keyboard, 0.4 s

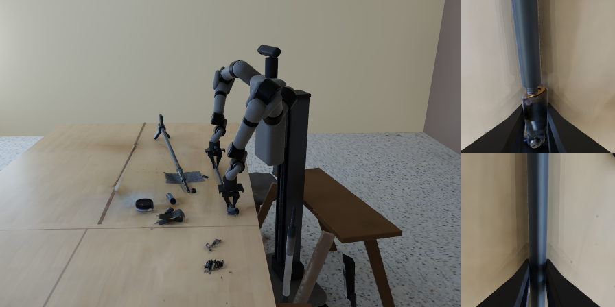R -79 817 2038, 4 98 -19, -98 0 -17, 15. L 1 819 1589, 1 100 -1, 99 -1 12, 20. Camera 833, 0 34 94, 100 0 0

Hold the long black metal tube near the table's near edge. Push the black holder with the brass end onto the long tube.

R> f3 x15 L> a1 s1 e1 x20
